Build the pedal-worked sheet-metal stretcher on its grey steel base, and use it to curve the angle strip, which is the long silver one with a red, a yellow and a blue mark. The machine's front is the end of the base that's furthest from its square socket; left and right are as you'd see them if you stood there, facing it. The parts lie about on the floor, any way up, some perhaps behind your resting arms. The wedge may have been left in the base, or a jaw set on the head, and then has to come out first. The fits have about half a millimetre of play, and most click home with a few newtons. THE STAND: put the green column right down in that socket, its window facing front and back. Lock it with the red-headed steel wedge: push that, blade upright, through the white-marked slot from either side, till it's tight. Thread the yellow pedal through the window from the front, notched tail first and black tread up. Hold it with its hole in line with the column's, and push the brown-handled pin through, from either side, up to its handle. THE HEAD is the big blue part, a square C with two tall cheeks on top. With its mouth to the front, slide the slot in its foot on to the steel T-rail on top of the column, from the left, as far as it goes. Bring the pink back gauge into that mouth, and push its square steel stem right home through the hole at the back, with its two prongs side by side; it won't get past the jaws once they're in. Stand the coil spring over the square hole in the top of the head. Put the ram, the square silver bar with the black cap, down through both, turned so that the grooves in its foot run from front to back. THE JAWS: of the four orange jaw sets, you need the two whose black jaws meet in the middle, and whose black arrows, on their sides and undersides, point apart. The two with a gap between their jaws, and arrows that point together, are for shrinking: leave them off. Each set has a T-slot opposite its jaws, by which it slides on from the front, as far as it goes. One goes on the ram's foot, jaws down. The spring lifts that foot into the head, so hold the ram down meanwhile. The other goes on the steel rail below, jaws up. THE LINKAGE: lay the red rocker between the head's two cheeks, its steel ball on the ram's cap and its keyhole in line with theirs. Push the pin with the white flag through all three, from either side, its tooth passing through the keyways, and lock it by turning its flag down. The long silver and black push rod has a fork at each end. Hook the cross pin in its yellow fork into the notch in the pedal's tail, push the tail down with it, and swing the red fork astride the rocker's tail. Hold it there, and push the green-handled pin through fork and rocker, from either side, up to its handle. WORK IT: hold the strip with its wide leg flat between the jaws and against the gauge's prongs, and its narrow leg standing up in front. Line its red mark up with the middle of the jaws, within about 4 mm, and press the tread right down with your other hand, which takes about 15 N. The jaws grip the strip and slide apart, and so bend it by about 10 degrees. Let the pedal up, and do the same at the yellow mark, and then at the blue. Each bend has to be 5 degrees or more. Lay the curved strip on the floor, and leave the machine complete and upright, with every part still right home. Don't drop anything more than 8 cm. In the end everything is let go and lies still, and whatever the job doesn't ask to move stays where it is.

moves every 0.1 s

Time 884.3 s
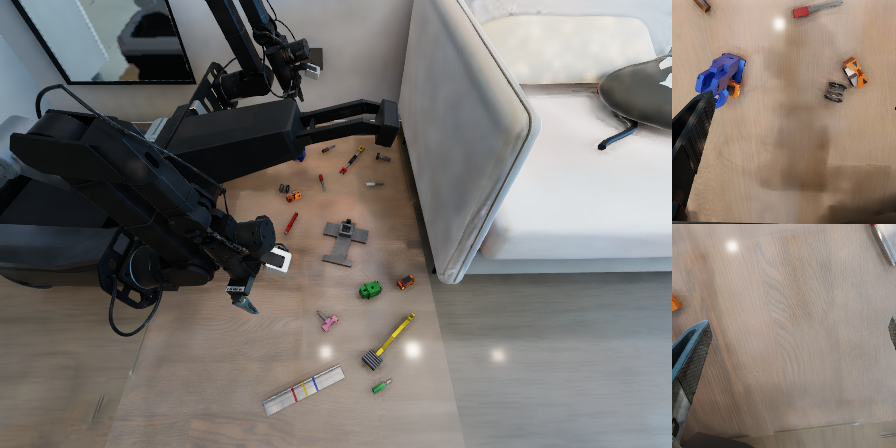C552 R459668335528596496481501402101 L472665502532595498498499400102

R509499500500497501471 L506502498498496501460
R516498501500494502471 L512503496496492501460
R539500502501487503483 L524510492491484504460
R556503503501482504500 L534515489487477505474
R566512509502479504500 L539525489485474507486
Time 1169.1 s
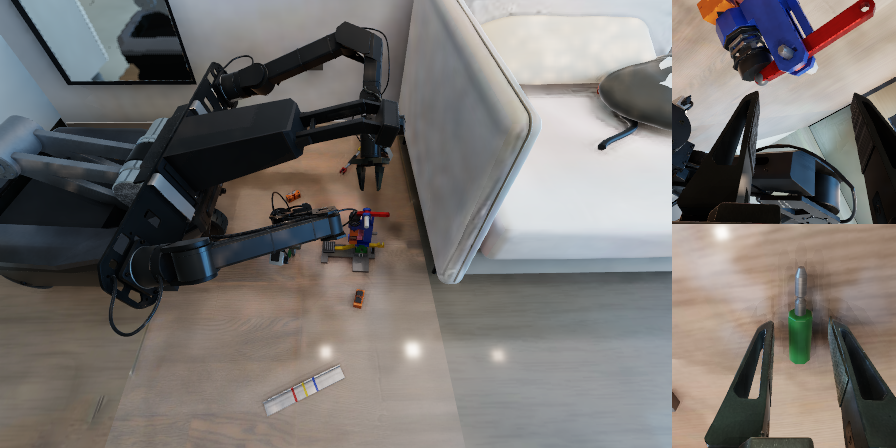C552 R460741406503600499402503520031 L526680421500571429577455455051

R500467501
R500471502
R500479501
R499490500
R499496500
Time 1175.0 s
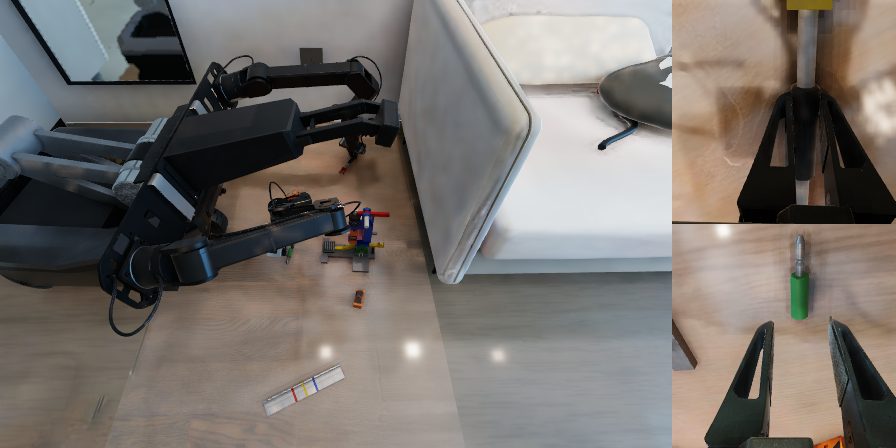C552 R460732406503600500402503521031 L522743530513597522585500448015

L501500499500500500487
L502500498500501500487
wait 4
R501495504503497501500 L501493500
R502491508506493503500 L501486500
R505480516514485506500 L498474493498501501490
R508471521520480508500 L495466486497502502490
R508460520524478507500 L485469466492506505490
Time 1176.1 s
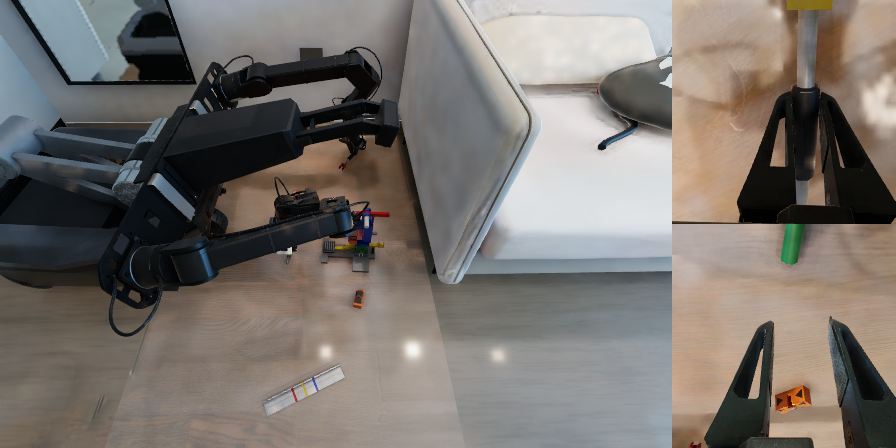C552 R462723413492598520400492497031 L521734527512597519584500445015

R506455517526477507500 L476477447488510508490
R501450511527477507500 L467480436485512511490
R500447507527478506500 L464477436484512511490
R497443501527480505500 L464475439482512510490
R495441498527481505500 L463476440481513510490
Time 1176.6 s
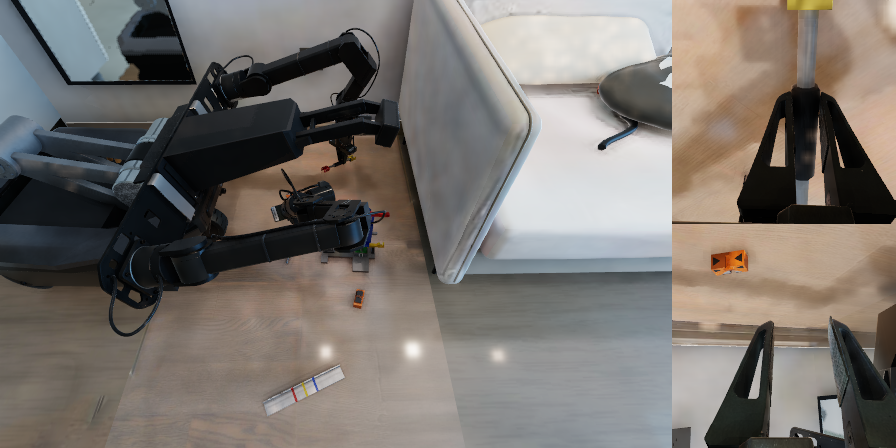C552 R460697418467577555411494454031 L506724499497600494570498429015

R495448493524484503500 L465486439480512510490
R496456492521488502500 L467494436478511511490
R496470493514492502500 L469498433477510511490
R497480495508495502500 L466500432476510512490
R499491498504498500500 L467495432475510512490
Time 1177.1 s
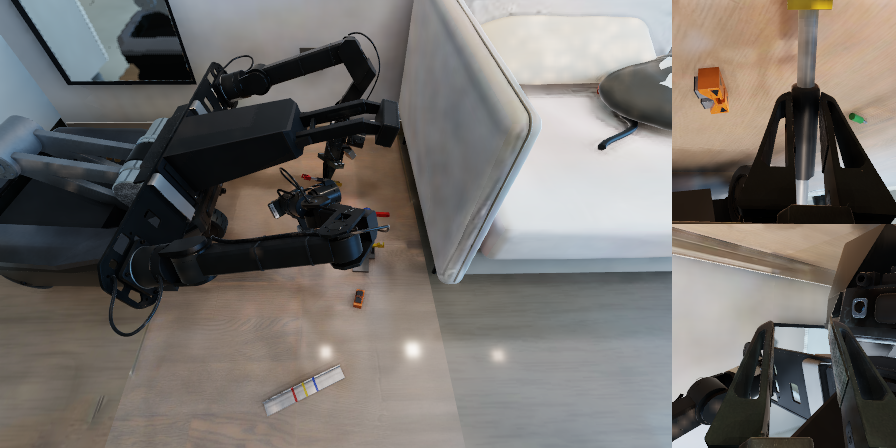C552 R458681415454560566420505440031 L490721468476589460558481421015

R500497501 L466491434476510512490
R500499501 L465484436476510511490
L464480437476511511490
L462474441476511511490
L462471442476510511490
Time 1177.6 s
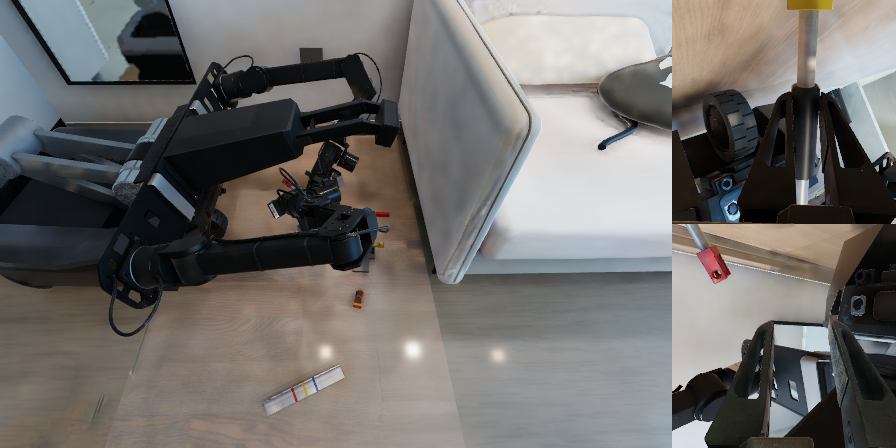C552 R458681415454559566420506440031 L474712439452561437550459423015

L462466447477510511490
L462464451478510510490
L467466461481508508490
L472470469484507507490
L481479480490505506490
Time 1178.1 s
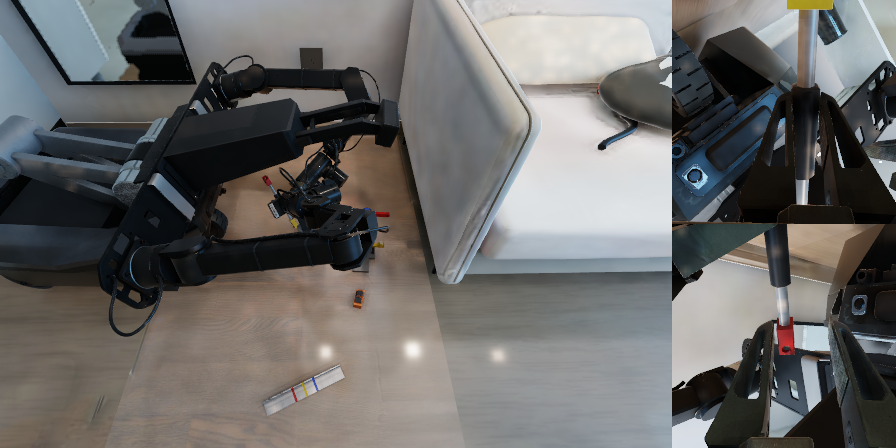C552 R458681415454559566420506440031 L458698420436532430546443432015

L488485487493503504490
L494492494496502502490
L496496497
L498498499
L498498499
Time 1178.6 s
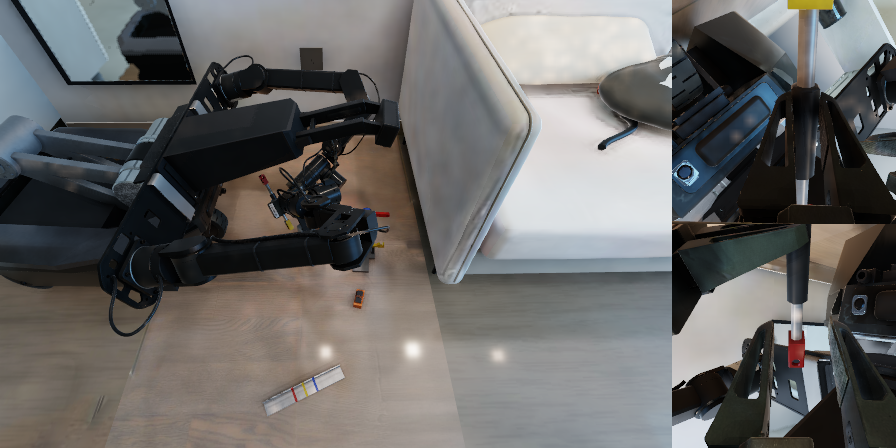C552 R458681415454559566420506440031 L456695418434528430546441433015

L498497499
L499497499
L499498500
hold
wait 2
R498503503
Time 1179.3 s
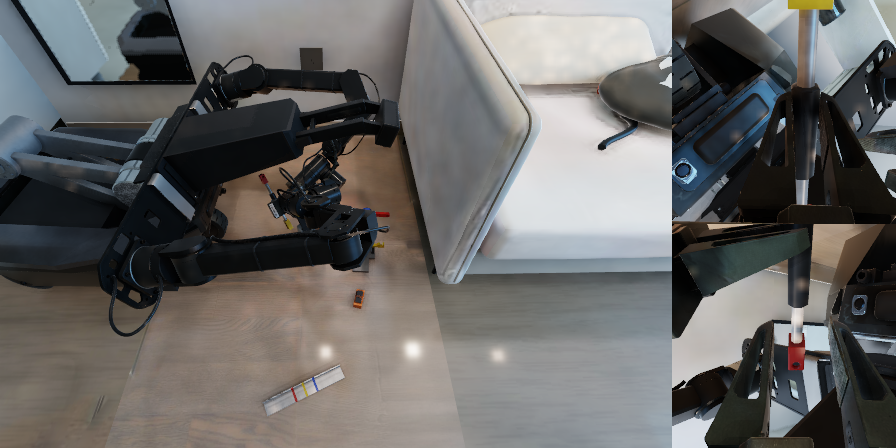C552 R458681415455559567420506440031 L456695418434527430546441434015

R496505506501499501500
R492510510
R490513513
R492514513
R492512511
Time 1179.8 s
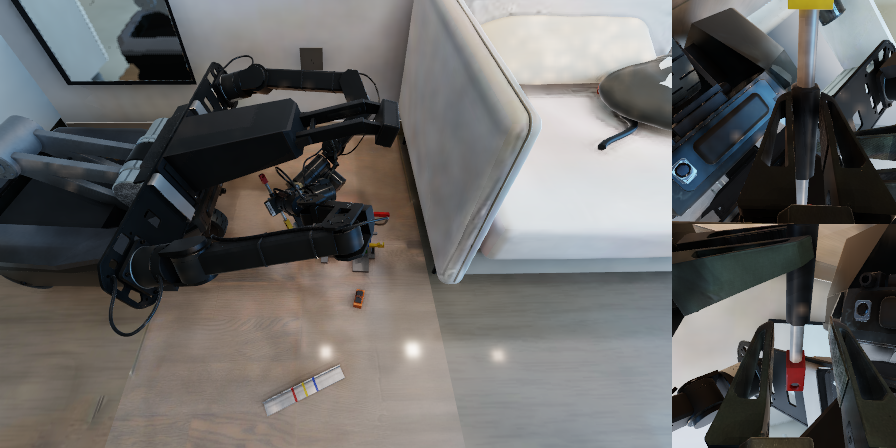C552 R454684420453557567421507439031 L456695418434527430546441434015

R495510509
R496508506
R499505503500501500469
R501503501500501500469
R501502500499500500483
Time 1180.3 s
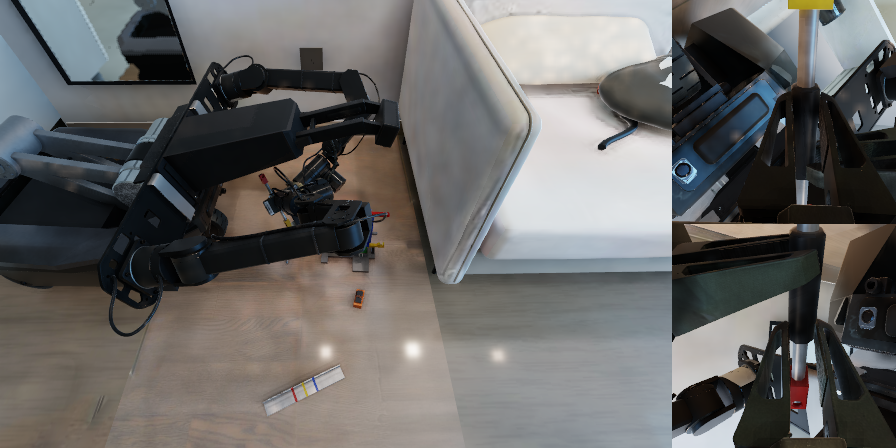C552 R453686423453557567421507439015 L456695418434527430546441434015

R501502500499500500487
R501502500499500500487
R501502500499500500487
R501502500
R501502500
hold
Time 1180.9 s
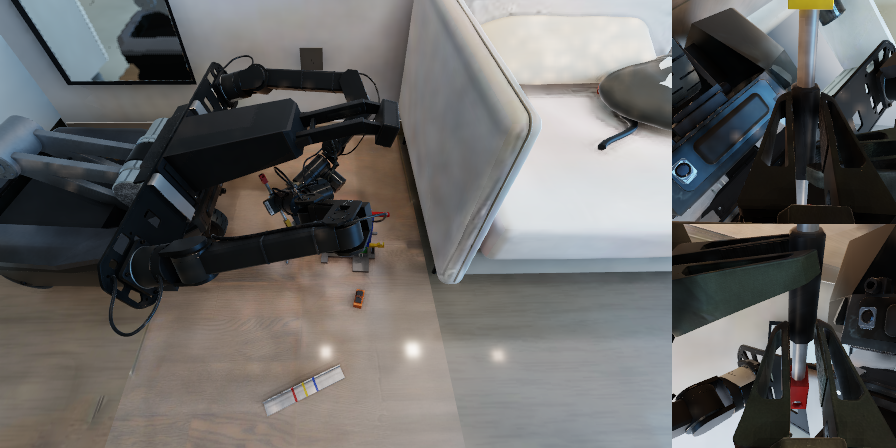C552 R453686423453557567421507439015 L456695418434527430546441434015

hold
L499500499500500500514
L500500499500500500513
L499500500500500500510
R499498500
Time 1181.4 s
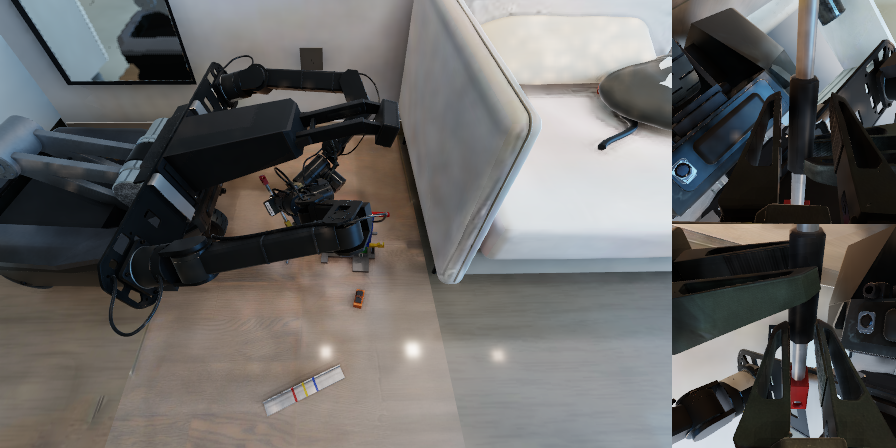C552 R453687422453558566421506439014 L456695418434527430546441434026

R499498500
R500498501
R500498501 L503499503
L507497507
L514494515
L522493521
L522495518
L517497513
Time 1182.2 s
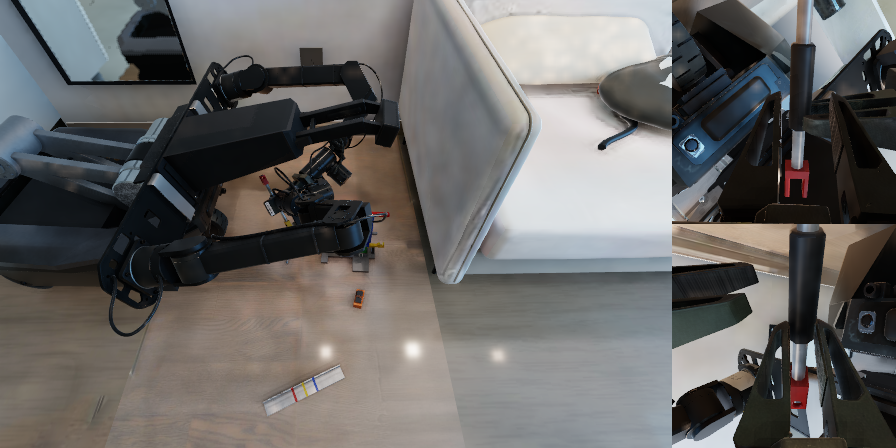C552 R453687422453558567421506439014 L461692424433526430546441434026

L509499507
L505500503
L503500501
L503501501
L503500501
L503500501
L502500501
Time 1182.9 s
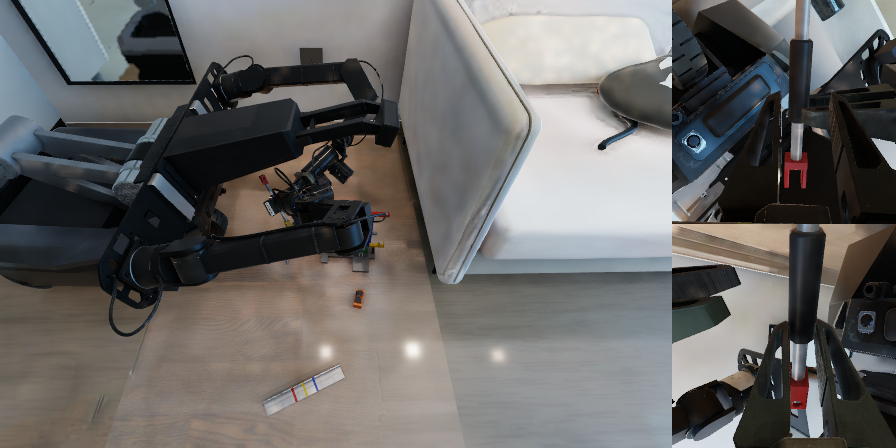C552 R453687422453558567421506439014 L463691425433526430546441434026

hold
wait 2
L497502496
L495504493
L489506487
L483508484
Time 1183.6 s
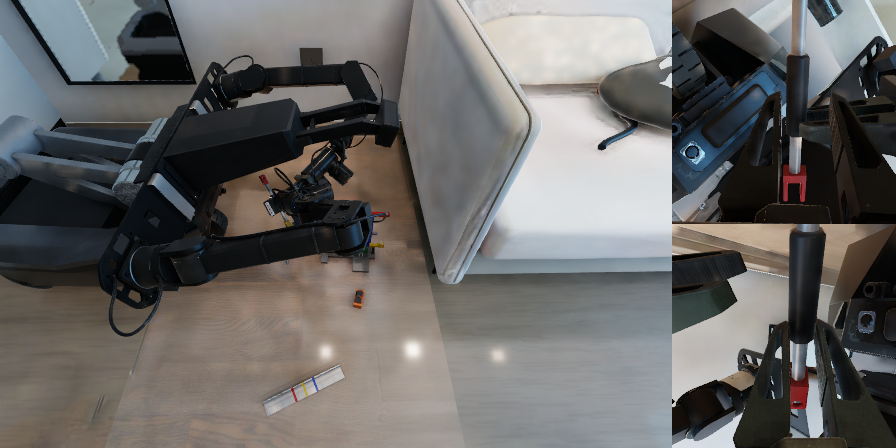C552 R453687422453558567421506439015 L462693422435527429546440434026

L482506484
L484505488
L487503491
L489502492
L492500495500501500475
